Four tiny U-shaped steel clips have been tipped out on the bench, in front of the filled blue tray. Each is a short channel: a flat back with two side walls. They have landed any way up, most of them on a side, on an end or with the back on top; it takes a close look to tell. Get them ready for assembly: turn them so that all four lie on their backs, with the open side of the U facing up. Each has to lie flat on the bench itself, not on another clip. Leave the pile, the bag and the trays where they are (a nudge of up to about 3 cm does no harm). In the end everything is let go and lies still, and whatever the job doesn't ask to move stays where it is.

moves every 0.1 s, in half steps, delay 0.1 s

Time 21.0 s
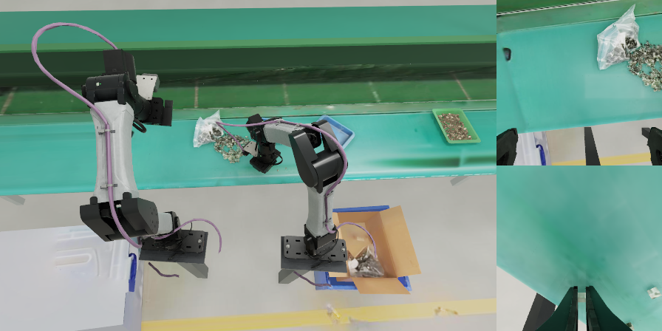C561 R520722365501600497566502575005 L436649372502587549600501493090

R502450500
R502444498507500509507
R502446496515500515500
R505456492524500526500
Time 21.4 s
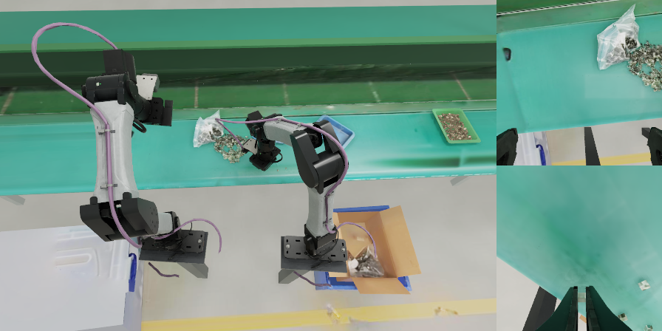C561 R519718366500600498566501575005 L436649372502587549600501493090

R503468494531500537500
R500478502536500543500
R493478513540498546500
R484474523544496548500
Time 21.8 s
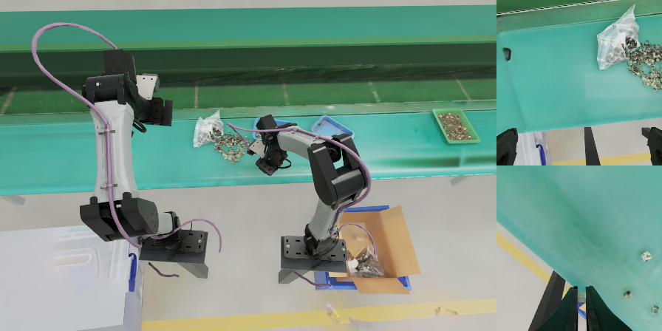C561 R522715362489599507567502575005 L436649372502587549600501493090

R480470526548496550500
R480468526550496553500
R480466526550496553500
R479462528552494551500
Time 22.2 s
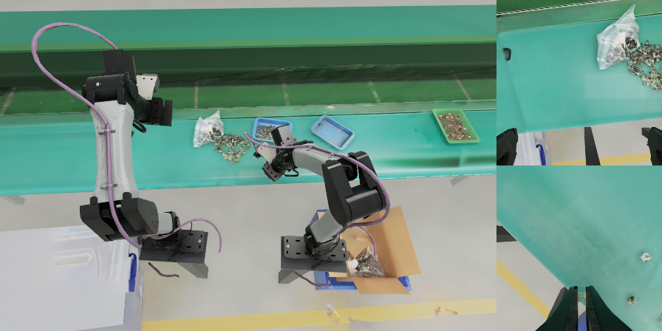C561 R523715361468591525567504574005 L436649372502587549600501493090

R479460528554494551500
R479464528550494547500
R479466530548494544500
R477478536543494534500
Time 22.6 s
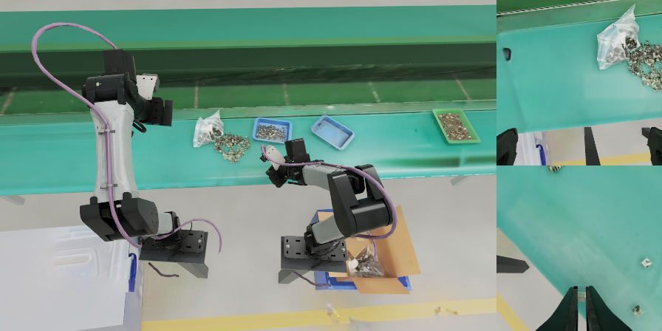C561 R523716361451578539567505574005 L436649372502587549600501493090

R479488536538494523500
R483496535531494517500
R487490529527496514500
R490486523523498512500
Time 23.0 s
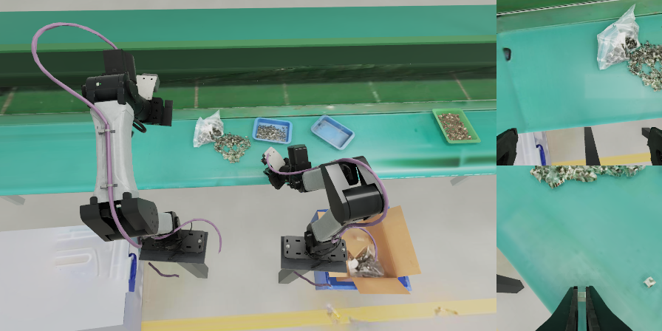C561 R521718363444569546565503576005 L436649372502587549600501493090

R492488517519498510500
R495492508511498507500
R498496500505498507500
R499498494502498504500
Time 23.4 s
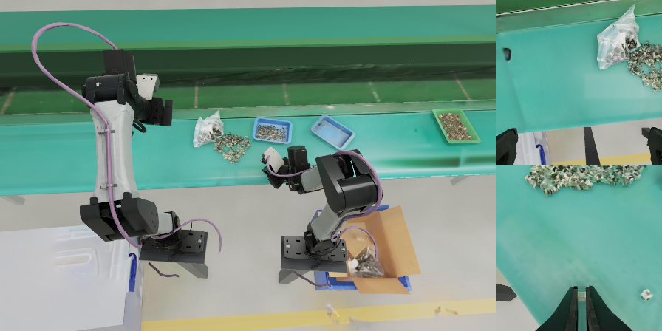C561 R520720366443566549565500576005 L436649372502587549600501493090

R501502492500498504500
R501502492
R501500492
R501496494
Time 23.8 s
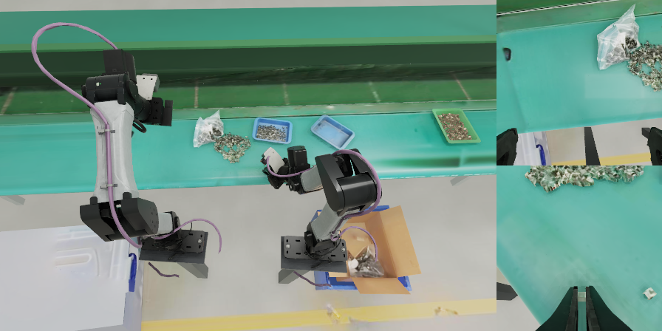C561 R520720365443566548565501576005 L436649372502587549600501493090

R501496494
R501496494
R501496494
R498494496
R498494500
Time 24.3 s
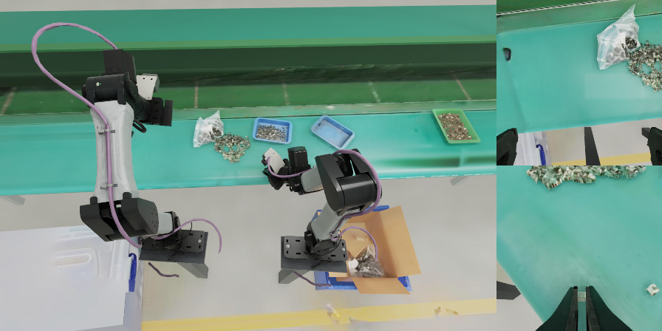C561 R520721365442566548565502576005 L436649372502587549600501493090

R498494500
R500494502
R500494504
R500494504
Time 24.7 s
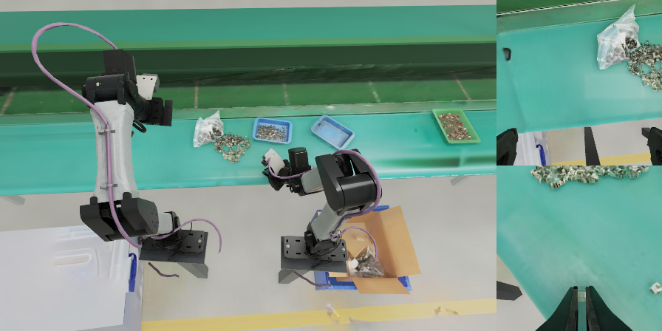C561 R520721364441565548564502577005 L436649372502587549600501493090

R500494504
R500496504
R500496504502502500514
R500496502502502500510
R500472502500500500505
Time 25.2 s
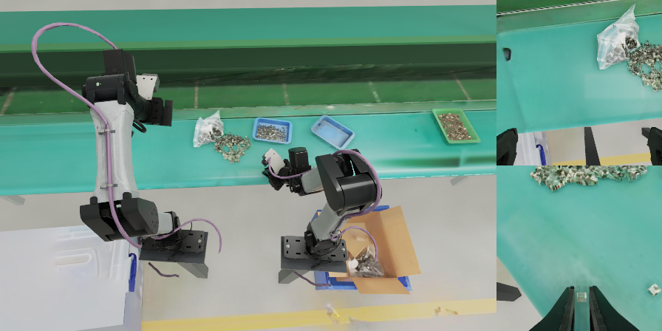C561 R520720364441565548564502577013 L436649372502587549600501493090

R500450500
R524438504502504502500
R547442508505508507500
R574476506503510508500
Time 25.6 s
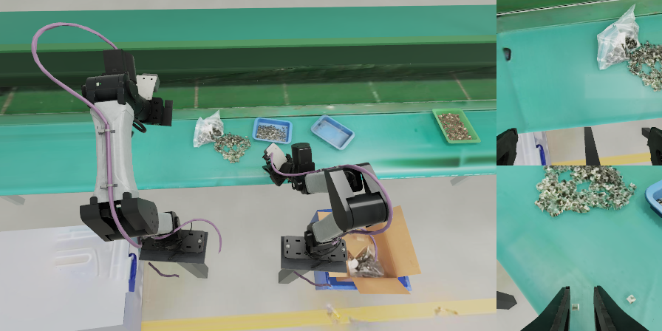C561 R522710366441560554566498575016 L436649372502587549600501493090

R578500503505508510500
R561514495503502510500
R549520494507498511500
R540516500511496509500
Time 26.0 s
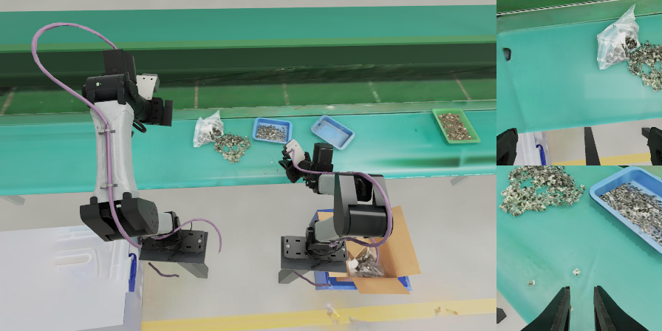C561 R536708369444555562574499568016 L436649372502587549600501493090

R530512501511496507500
R514518505514494503500
R497524508514492501500
R495530508512494499500
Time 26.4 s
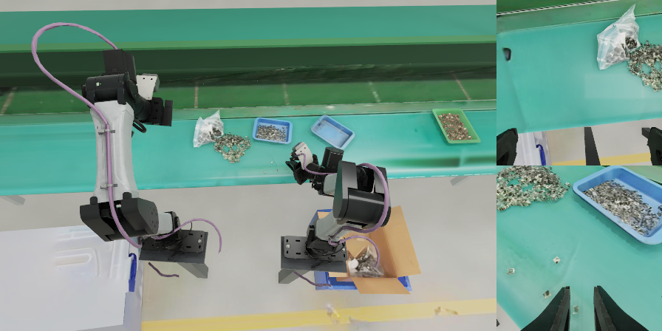C561 R542711370443550565575498567016 L436649372502587549600501493090

R495520508510496499500
R497510510510496497500
R497510508508496499500
R496514502
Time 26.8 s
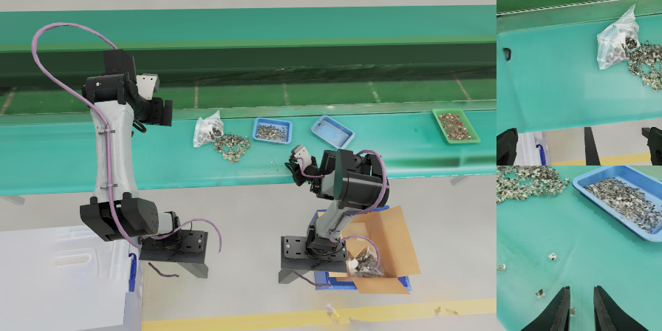C561 R542714371443547567574495567016 L436649372502587549600501493090

R495518493498496502500
R493520489494496501500
R493524485490498501500
R491526483488498503500
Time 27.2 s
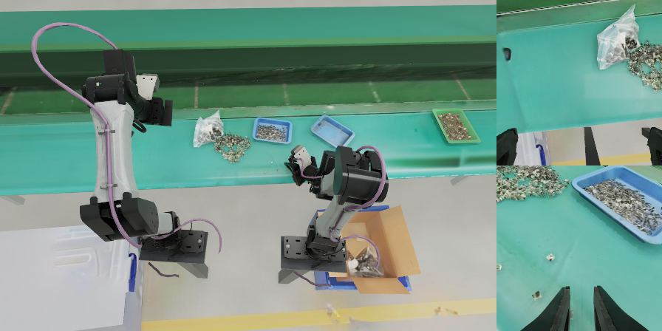C561 R542715371442546567574494568016 L436649372502587549600501493090

R493524485488498501500
R495524488488498501500
R495522488490498501500
R495520488490498501500
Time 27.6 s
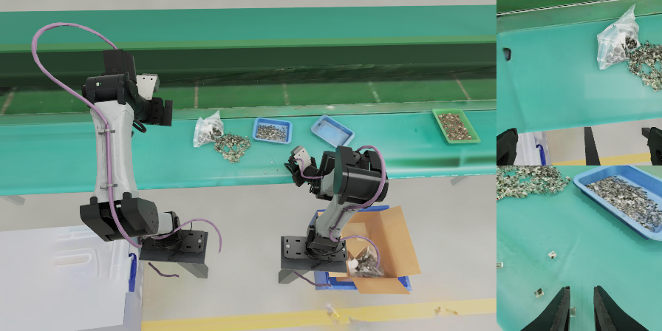C561 R542715370442547566574495568016 L436649372502587549600501493090

R497520490490498501500
R495520490490498501500
R497518492492498501500
R496510496
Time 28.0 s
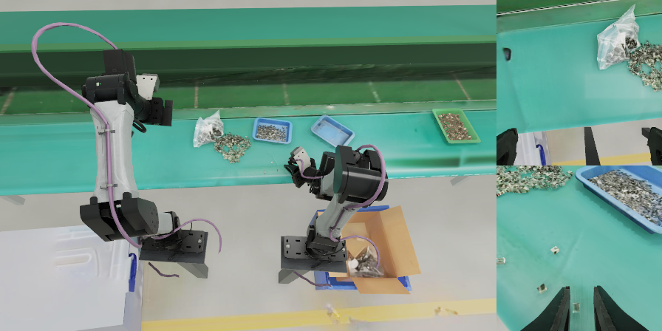C561 R541717369442549565573497568016 L436649372502587549600501493090

hold
hold
hold
R500496502
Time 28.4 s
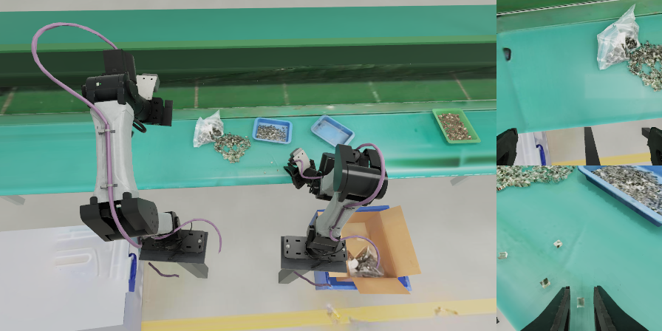C561 R541718369441550564573499568016 L436649372502587549600501493090

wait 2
R500504502
R500510500498500500500
R500510500
R502508502498500500500
R502508504
R502508502498502500500
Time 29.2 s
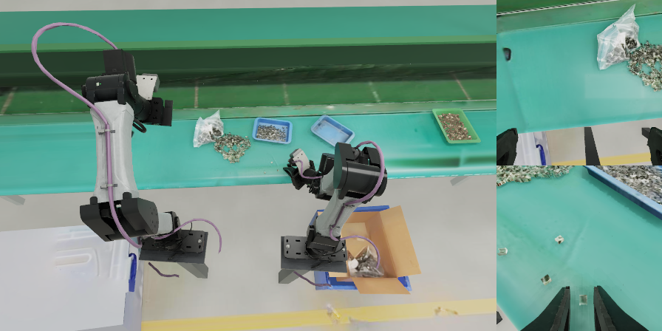C561 R541720369441551562573501569016 L436649372502587549600501493090

R502508500
hold
hold
hold
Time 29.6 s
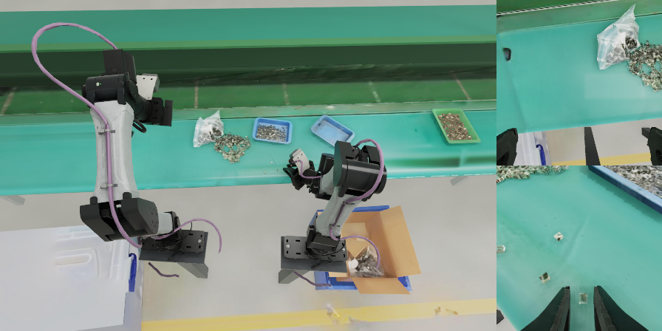C561 R541721368441552562573502569016 L436649372502587549600501493090

hold
R502502502500502500490
R502502500500500500490
hold
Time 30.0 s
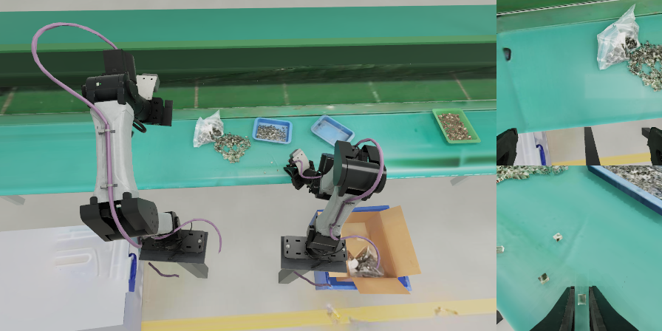C561 R541721369441551562573501569007 L436649372502587549600501493090

hold
R500476500
R502452500
R500450500493502493500
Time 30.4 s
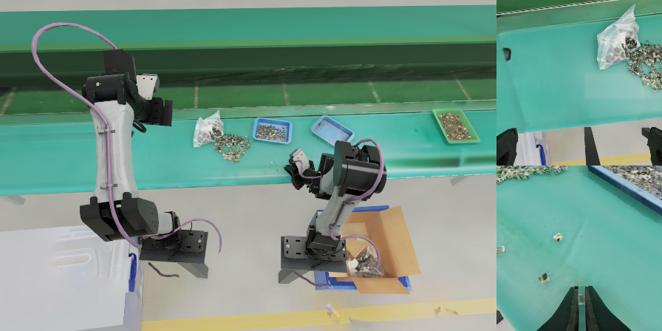C561 R541720369441551562573501569004 L436649372502587549600501493090

R500464500483502484500
R499498492466502477500
R501518484452502470500
R504524480449504463500
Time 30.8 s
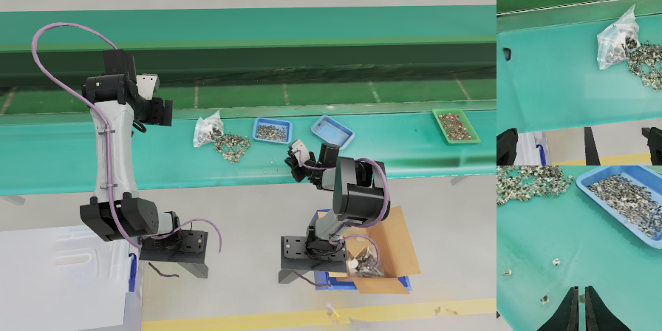C561 R540712372444557560572499569004 L436649372502587549600501493090

R508522477447504459500
R510522473448504457500
R515518471450504457500
R517520469450504455500
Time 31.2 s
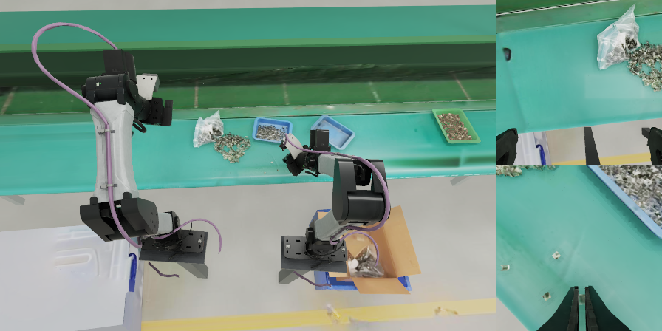C561 R539712373454575548572500569004 L436649372502587549600501493090

R517524465446506455500
R517524465446506455500
R519518468446506455500
R521514468448508455500
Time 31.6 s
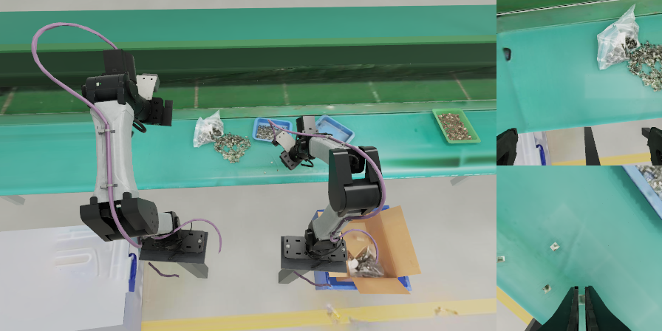C561 R538713373470590531571500570004 L436649372502587549600501493090

R523512466448508455500
R523510462448508455500
R524506460448506455500
R524502460448506455500
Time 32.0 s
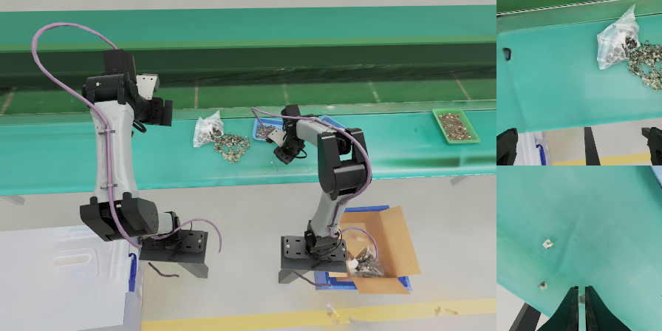C561 R538715374491599509572500569004 L436649372502587549600501493090

R524500460448506453500
R524500458452506458500
R524502456455504460500
R526504454464504471500
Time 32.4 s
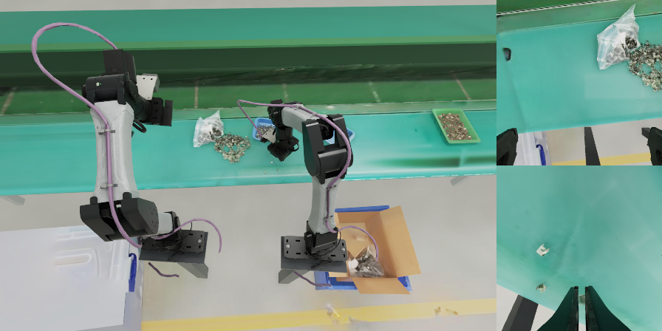C561 R537718375509599490573501569004 L436649372502587549600501493090

R526504458474504480500
R523504464483502486500
R519504472487502489500
R516506473489502491500
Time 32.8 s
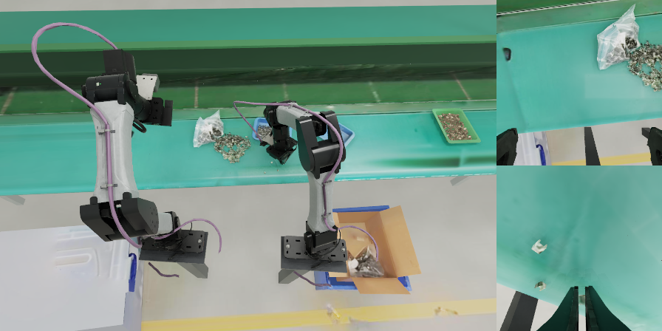C561 R538719373515597482573501568004 L436649372502587549600501493090

R516512473487502491500
R514514473489500491500
R514512475489500491500
R514506475491500491500
